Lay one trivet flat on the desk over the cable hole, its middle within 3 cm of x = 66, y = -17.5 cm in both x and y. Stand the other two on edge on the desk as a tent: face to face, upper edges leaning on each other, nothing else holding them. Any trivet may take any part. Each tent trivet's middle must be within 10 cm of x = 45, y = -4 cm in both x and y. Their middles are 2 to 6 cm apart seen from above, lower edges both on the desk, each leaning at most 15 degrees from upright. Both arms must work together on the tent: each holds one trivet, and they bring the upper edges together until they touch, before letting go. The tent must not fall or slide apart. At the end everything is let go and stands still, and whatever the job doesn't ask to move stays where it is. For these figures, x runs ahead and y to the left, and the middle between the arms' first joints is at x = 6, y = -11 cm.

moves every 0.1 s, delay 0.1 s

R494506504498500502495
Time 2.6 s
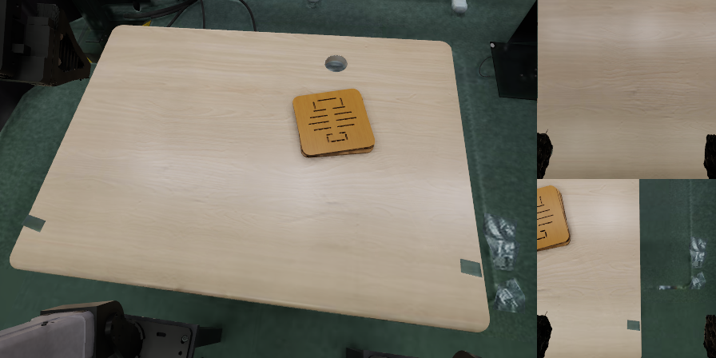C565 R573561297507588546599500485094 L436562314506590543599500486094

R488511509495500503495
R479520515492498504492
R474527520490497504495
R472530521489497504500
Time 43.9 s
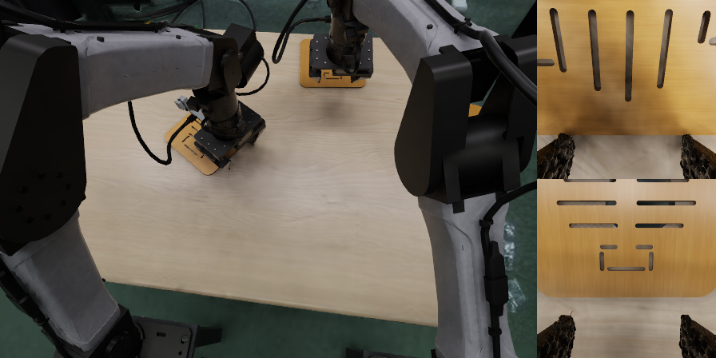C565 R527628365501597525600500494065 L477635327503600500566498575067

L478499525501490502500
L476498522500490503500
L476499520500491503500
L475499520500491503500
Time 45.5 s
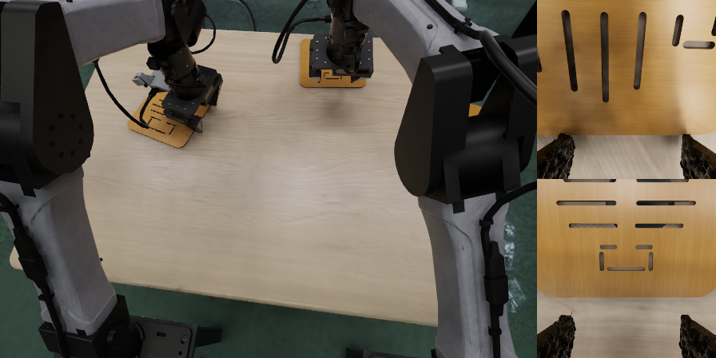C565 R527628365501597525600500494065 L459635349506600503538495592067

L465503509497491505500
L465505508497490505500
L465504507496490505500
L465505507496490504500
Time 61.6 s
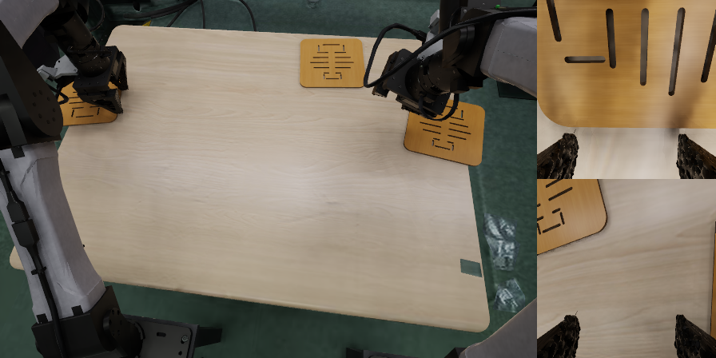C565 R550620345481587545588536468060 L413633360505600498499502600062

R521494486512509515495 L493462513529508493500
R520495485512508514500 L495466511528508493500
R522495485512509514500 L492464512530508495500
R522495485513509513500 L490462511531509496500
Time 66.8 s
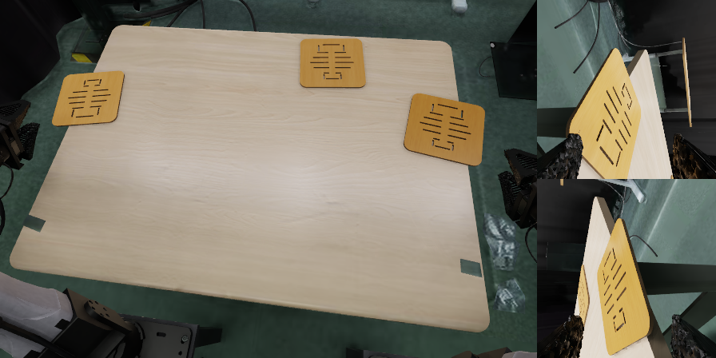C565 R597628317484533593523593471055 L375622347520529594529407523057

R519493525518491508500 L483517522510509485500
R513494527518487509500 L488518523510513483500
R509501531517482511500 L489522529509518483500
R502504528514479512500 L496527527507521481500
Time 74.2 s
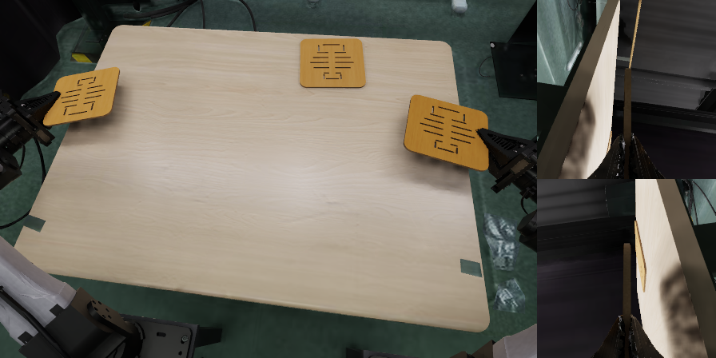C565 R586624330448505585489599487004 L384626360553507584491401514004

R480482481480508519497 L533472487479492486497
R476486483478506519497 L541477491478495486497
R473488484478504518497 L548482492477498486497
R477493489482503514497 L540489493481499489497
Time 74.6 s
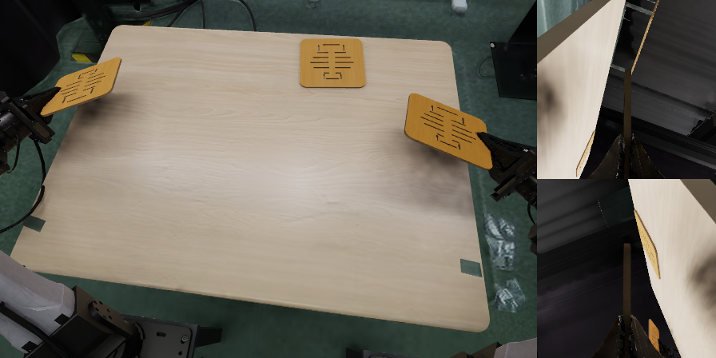C565 R580618324451512586472592472004 L392618357548517586479407530004

R475497488482502514497 L540492492480500489497
R473500486480502515496 L543494491479501490497
R473498487482501513497 L543492491481502491497
R471495487482500512497 L547491490481504492497
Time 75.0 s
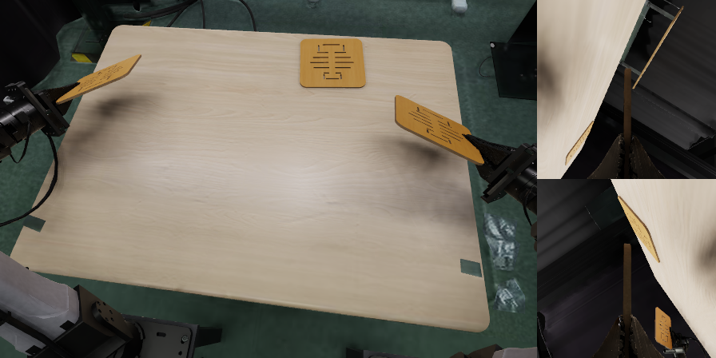C565 R572616322449519584461582458004 L403616357550528582472416546004

R469497487481499513497 L548492489480504492497
R470499487482499512497 L544494489481504493497
R468500487481498512497 L546492490481505494497
R466500486479498511497 L547489491481506496497
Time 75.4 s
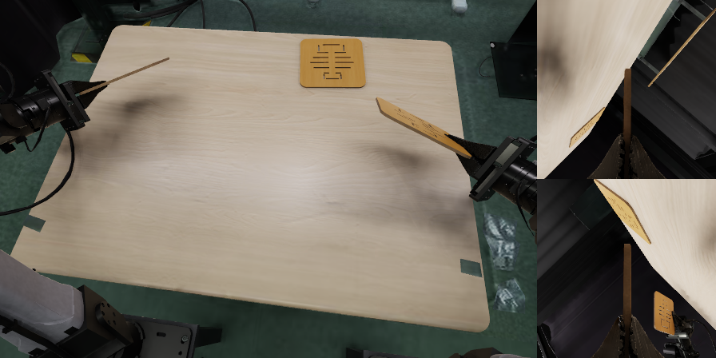C565 R564613320444526579455571445004 L417616356555539574470427561004

R470499488481498510496 L540486494484506497497
R469497490481496509497 L542483494484507498497
R469496492480496509496 L543484493483507498497
R473494495483496507496 L538485491484506499497
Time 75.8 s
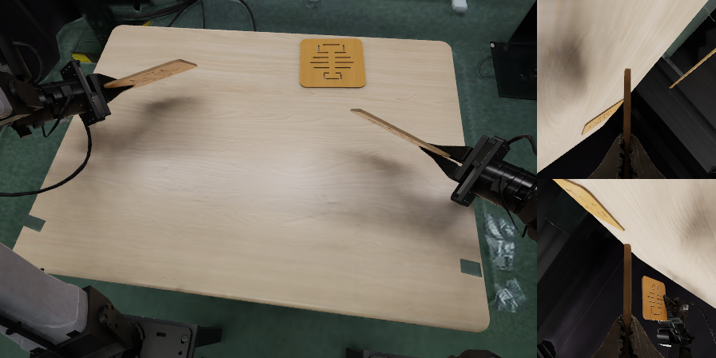C565 R553614317438534570452555431004 L429617356560550562474439575004

R471493494483495506496 L541486490483507500497
R469494494481494506496 L542488489481508500497
R474493495484495505496 L536488489484507500497
R471494495482494504496 L539493487482508501497
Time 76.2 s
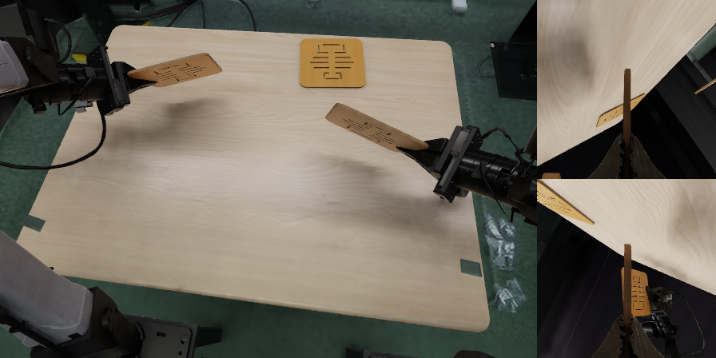C565 R544614317430541559456540420004 L441614356563560549482449584004

R468497494478494504496 L541503483477508501497
R474498495482495503496 L533505484480506501497
R471503494479495503497 L535507482478508502497
R470507493475494503496 L535509478476508504497
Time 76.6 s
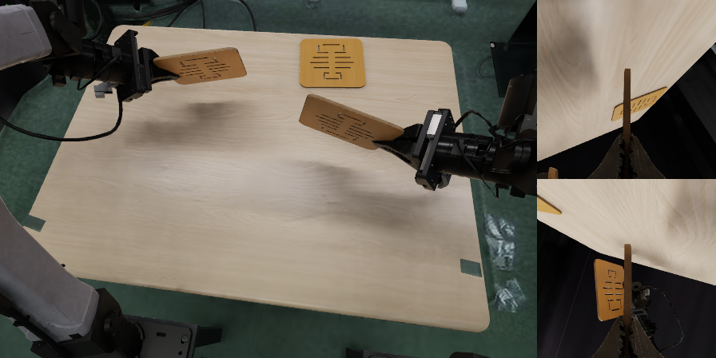C565 R534612318425547547462527412004 L452614356565567536492459591004

R468507496474494502496 L542510478479510504497
R467505497475493501496 L547512473483512502497
R474505494477495500496 L542512470485510501497
R473507495474495499496 L533513472489508500497
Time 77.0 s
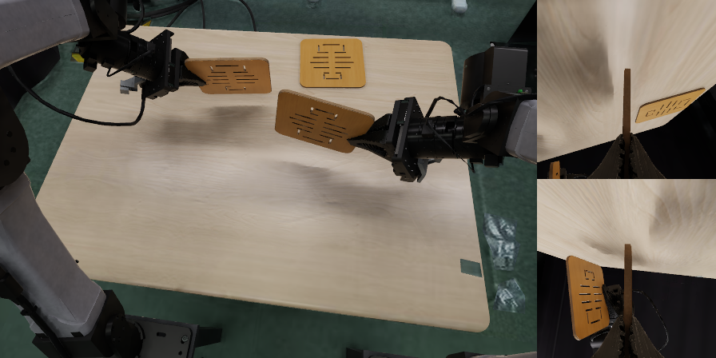C565 R525613320421553530470510405004 L464617354564574519504471596004

R470508496472494497496 L528512474492507500497
R466510499476493497496 L519508478493504499497
R468511498481493498496 L512507480493502499497
R474511496484495498496 L505504485494501499497
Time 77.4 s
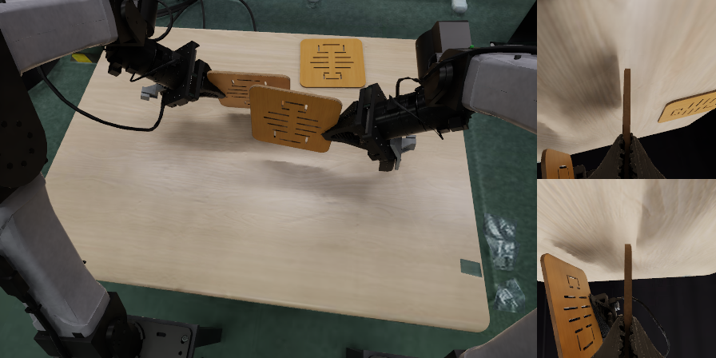C565 R514615323421559513479493402004 L472620350564576511511476596004

R480509498487496498496 L503503487495500499497
R486505498490498499496 L504502486495501499497
R489504497492498499496 L504502486495501499497
R492504497493499500496 L504501488495501499497
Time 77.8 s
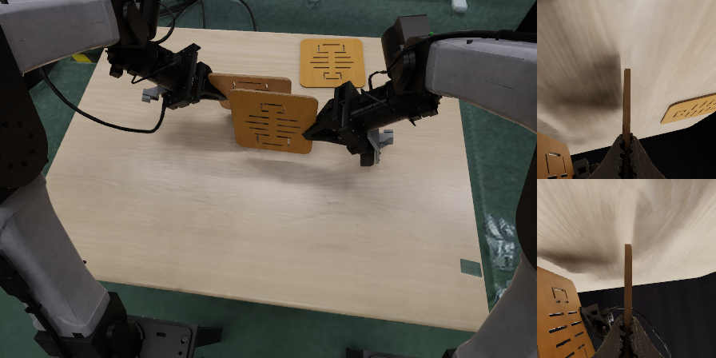C565 R508618325421561504485487402004 L472621349564576510511477597004

R492505498493499500496 L504499491497500499497
R492505498494499500496 L503498493
R492504497494499500496 L502497494
R492503497494499500496 L501494498
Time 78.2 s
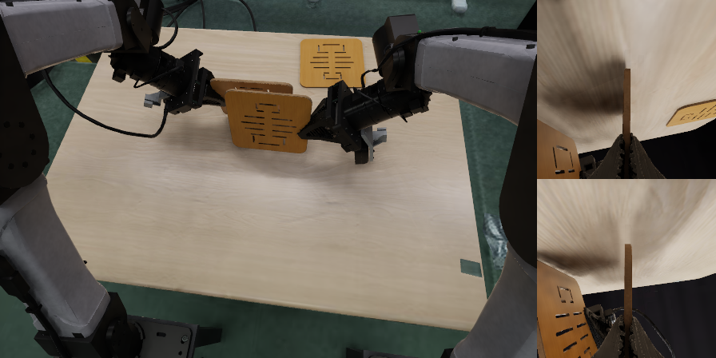C565 R506620327421561502486486402004 L473623347564576508512480597004

R492503498494499500496 L501493499
R494502497494500500496 L501493500
R496501494494500500496 L501493500
R498500493494500500496 L501493501
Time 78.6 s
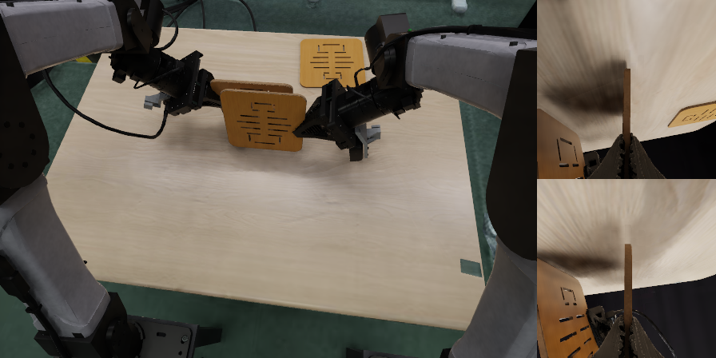C565 R504621328421561501488486402004 L473623346564577507511481598004

R498499493494500500496 L501494501
R498500493494500500496 L501495501
R498500492494500500496 L501497501
R498500493495500500496
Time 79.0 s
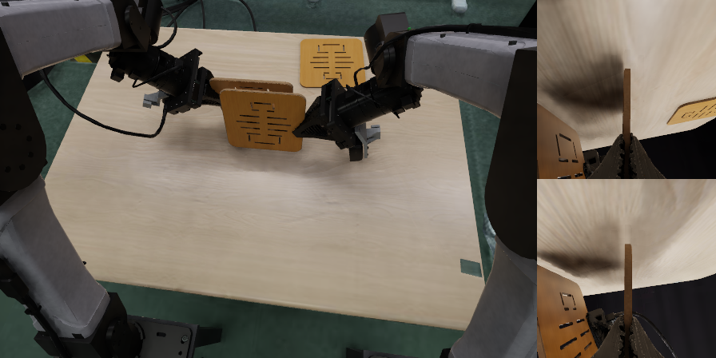C565 R504621328421561500488485402004 L473621346564576508511480597004

R498500495496501500496
R499499498
hold
hold
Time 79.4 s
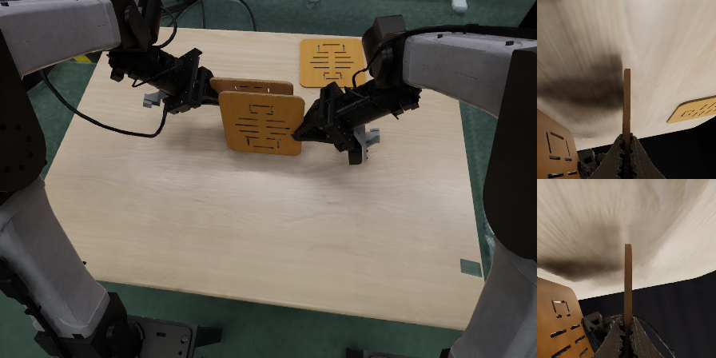C565 R504621327421561498487481403004 L473621346564576508511480597004

hold
hold
R500501504 L500501497
R501502507 L499502494
R501502507 L499503494
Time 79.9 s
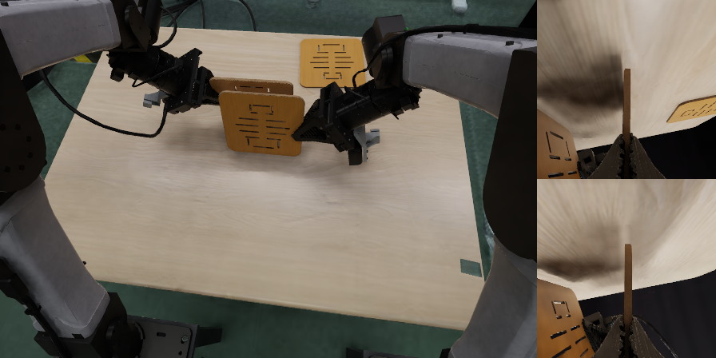C565 R504621327421561498487480403004 L473621346565576508511480597004

R501503507 L499504493
R502503507 L499505494
R502503506 L499506495
R502504504 L499506499
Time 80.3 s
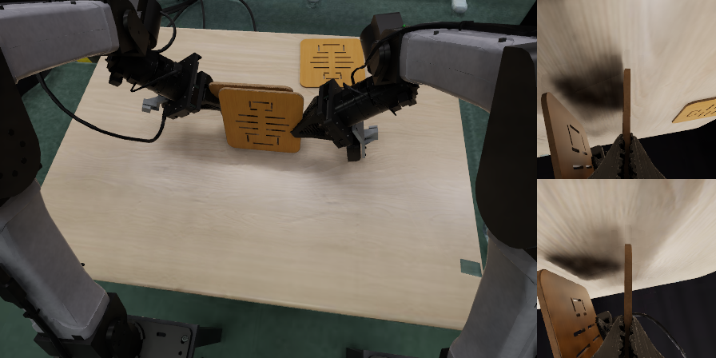C565 R503622329421561498487480403004 L473621343564576507511482598004

R502504501 L499506501
R502504502 L499506501
R502504502 L499507502
R501505502 L499507501
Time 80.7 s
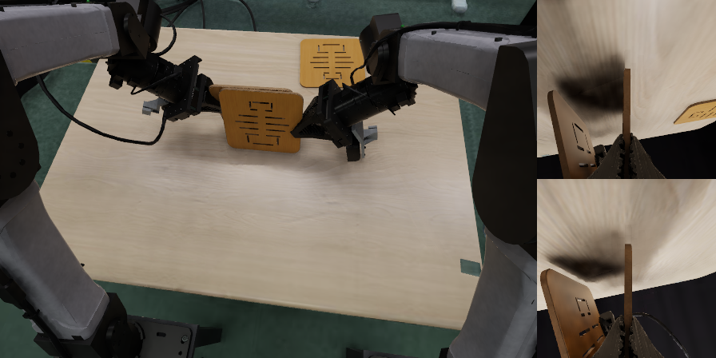C565 R503622329421561498487480403004 L473622343564576507511482598004

R501504502 L499507501
R501503502 L499506501
R502503502 L499506501
R502503502 L499506501
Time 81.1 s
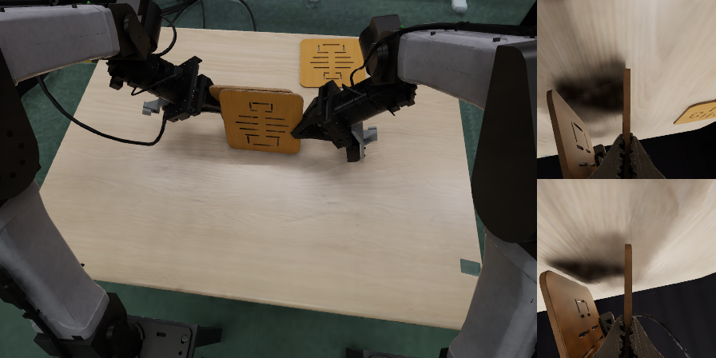C565 R503623329421562497487479403004 L473622343565576507511482598004

R502503502 L499505501
R501502502 L499504501
R501502502 L499503500
R501501502 L499503500
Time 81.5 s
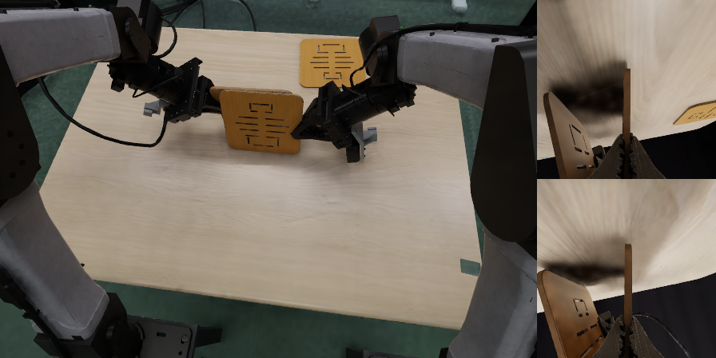C565 R503623329421562497487479403004 L473623343565576508511480597004

L499502500
L499502500
L499502500
L499502500
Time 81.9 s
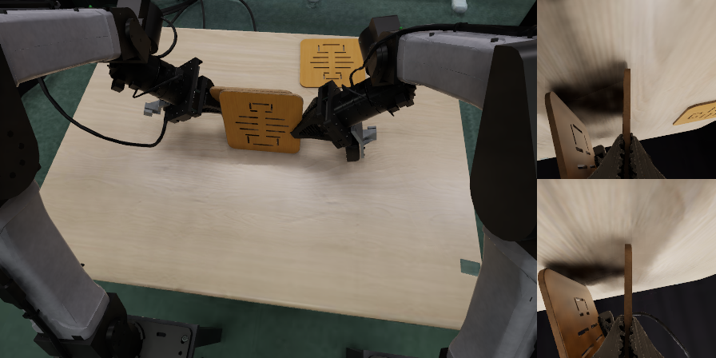C565 R503623329421562498488480403004 L473623343565576508511480597004

L499502500
L499502500
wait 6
R500500499
R500501499
hold
hold
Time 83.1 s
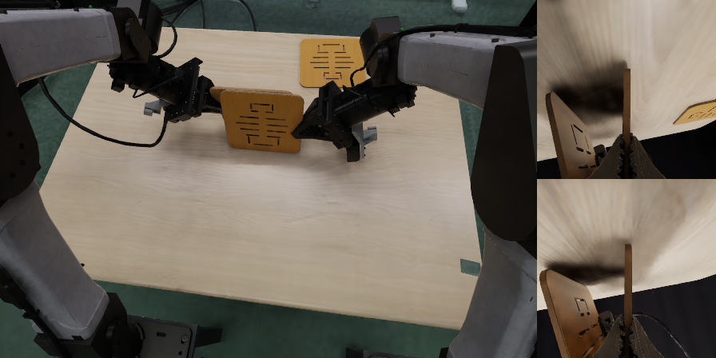C565 R503624329421561498488481403004 L473623343565576508512480597004

hold
hold
hold
R499502500
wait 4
R500501500500500499514 L500500501500500500514
L500500500500500500505
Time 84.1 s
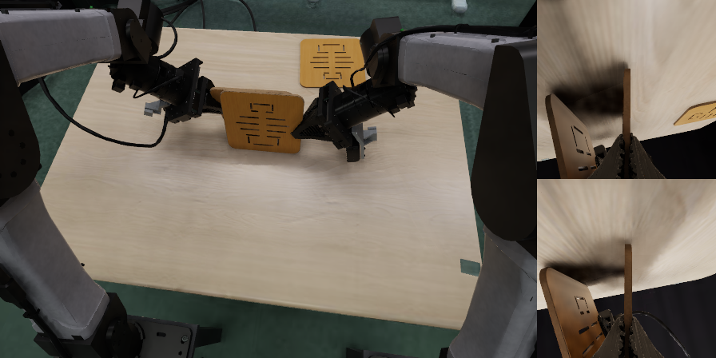C565 R503624329421561498488481403005 L473624343565576508512480597005

hold
R500502499500500499491
R500502498500499499491
R500501498
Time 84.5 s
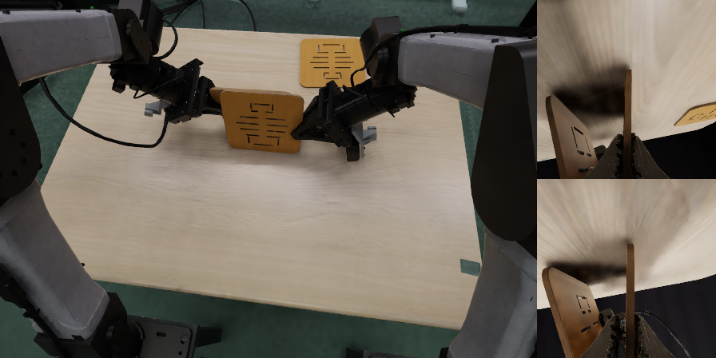C565 R503624330421561498487481403009 L473624343565576508512480597007

hold
hold
hold
hold
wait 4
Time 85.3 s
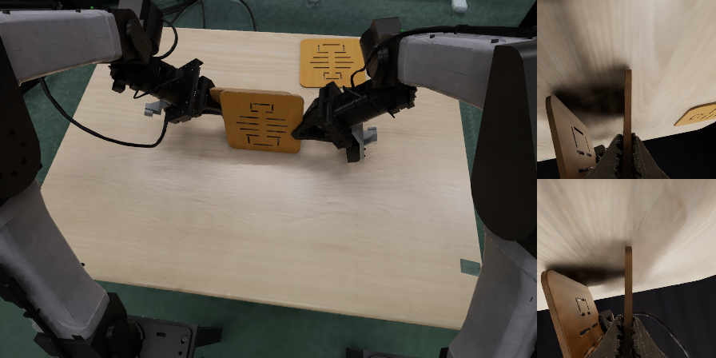C565 R504624329421561498487481403006 L473624343565576508512480597007

hold
R500499501500500500505 L500499501500500500506
R500499502500500500505 L500499501500500500506
R500499502
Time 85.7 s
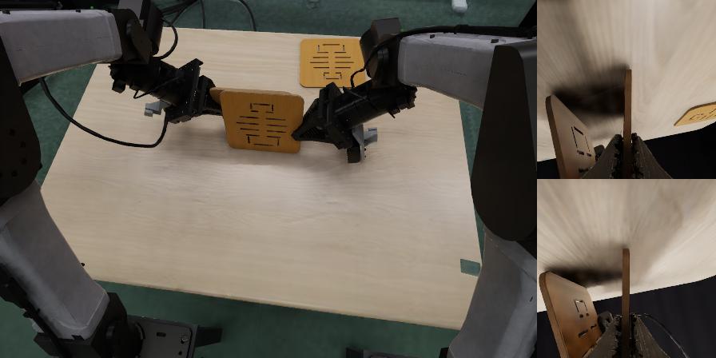C565 R504624329421562497488480403009 L473624343565576508512480597010

R499499502
R499498502
R500498502
R500499502
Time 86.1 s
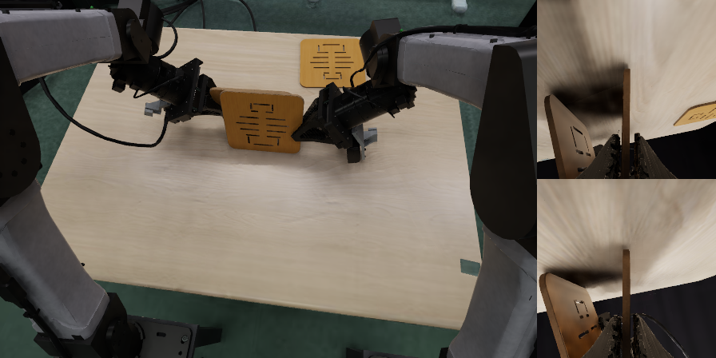C565 R504624329421562497488480403010 L473624343565576508512480597012

hold
hold
hold
R500500500500500500511 L500501499499500500510
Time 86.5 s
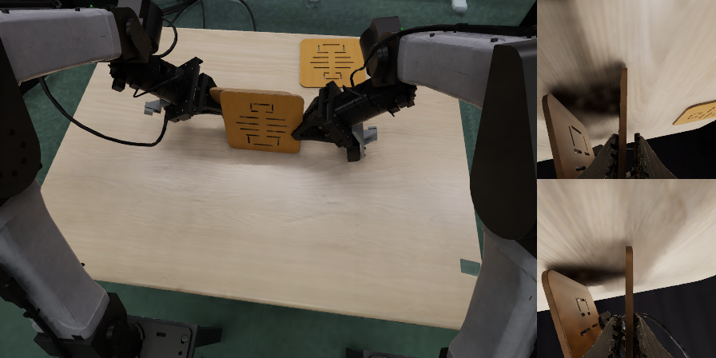C565 R504624330421562498488481403010 L473623344565576508512479597012

R500500500500501500511 L500501499499500500510
R500500500500500500506 L500501499499500500506
L500501498
L500501498
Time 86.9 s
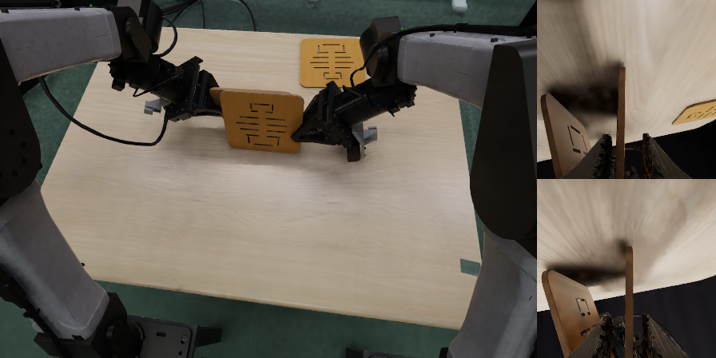C565 R504624330421562498488481403021 L473623344565576508512479597022

L500501498
L500501498
L500501498
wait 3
R506500499 L494501500
R512500498 L488501501
R522499497 L479499502
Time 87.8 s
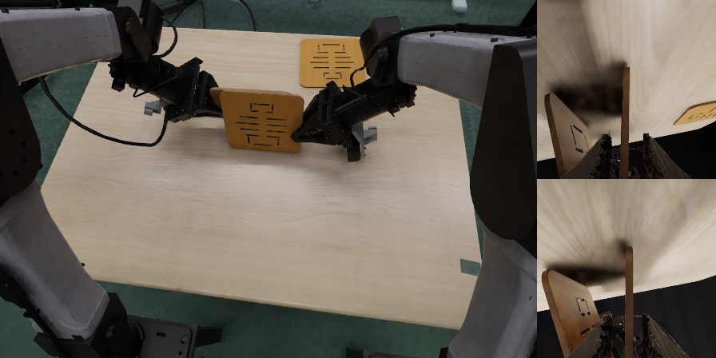C565 R504624329421562498488481403021 L473624343565576507512480597022

R531497496 L470496504
R539492494 L462490504
R540487493 L461486502
R531487492 L470488499
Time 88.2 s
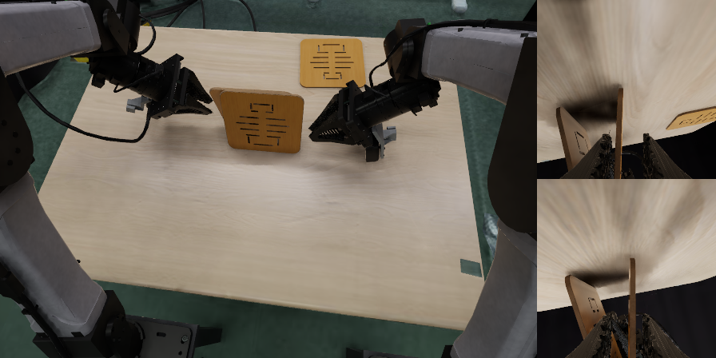C565 R514623329421562499486481403021 L463622346564576509510480597022

R529481490 L472483496500503499500
R530475488 L472478495499503499500
R528471488 L475474495499503499500
R524471488 L479473495499502498500
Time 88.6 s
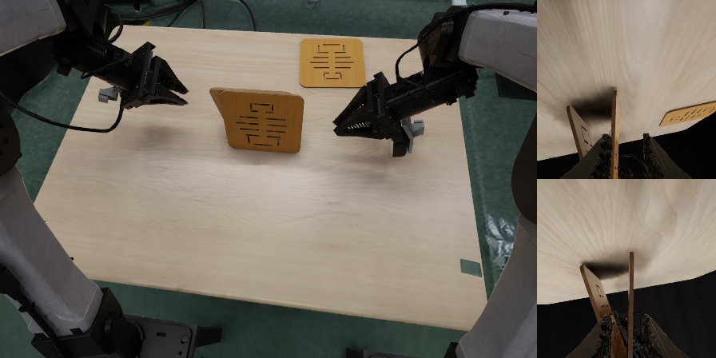C565 R524618329421562500487483402021 L452617348563577510511478597022

R513480487497498500500 L491484491497503498500
R504486488497498500500 L498493490496502498500
R501490491 L501499491496502498500
R501491493 L501500494498501498500
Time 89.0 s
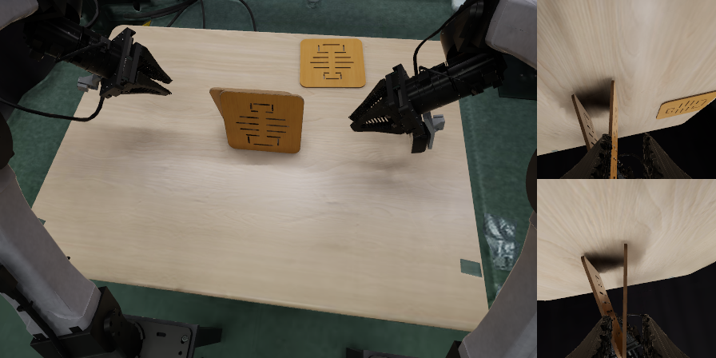C565 R528614327421562498487481403021 L448611348563577509512479597022

R501491495 L500500496
R501492496 L500499498
R501492497 L500499498
R501493498 L499500498
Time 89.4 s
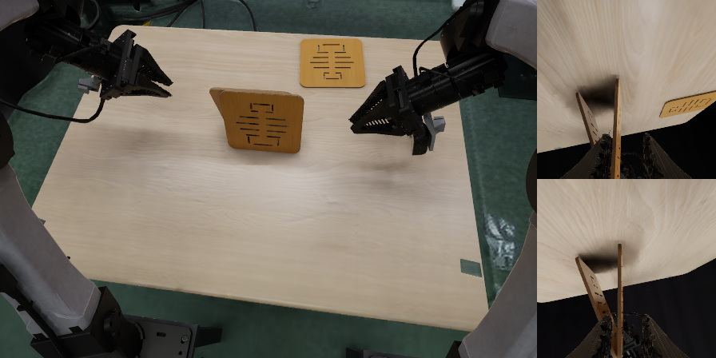C565 R528614326421561496488479403021 L449611347564576508513479597022

R501494499
R501494500
R501495501
R501496501
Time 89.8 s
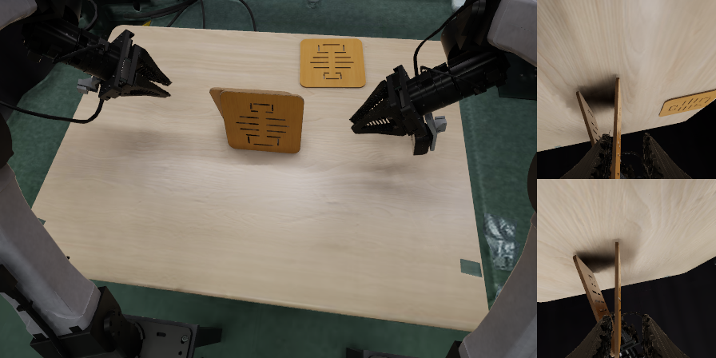C565 R528613326421561496488479403021 L448611347565576508512479597022

hold
hold
hold
hold
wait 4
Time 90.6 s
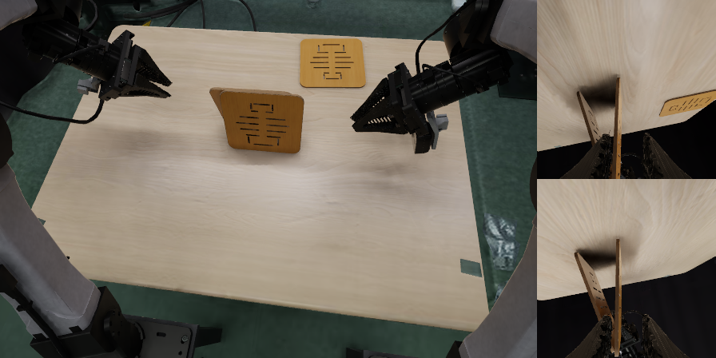C565 R528612326421562497488480403021 L448611347565576508512479597022

hold
hold
hold
hold
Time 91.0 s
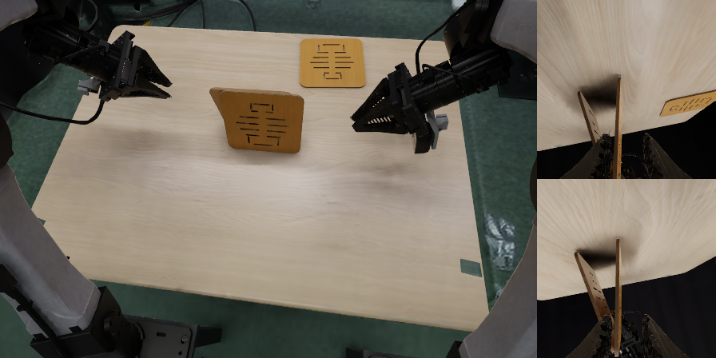C565 R528612326421562497488480403021 L448611346565576508512480597022

hold
hold
hold
hold
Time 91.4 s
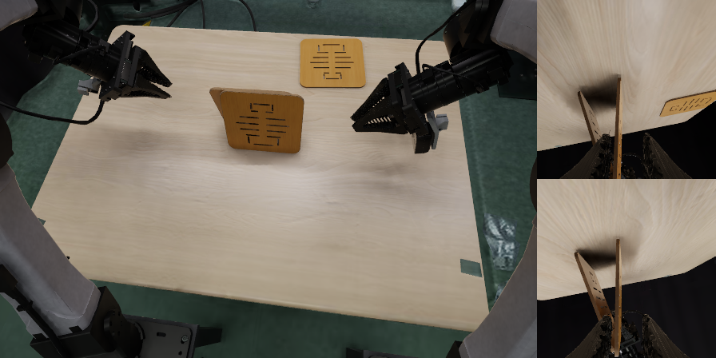C565 R528612326421562497488480403021 L448611346565576508512480597022

done
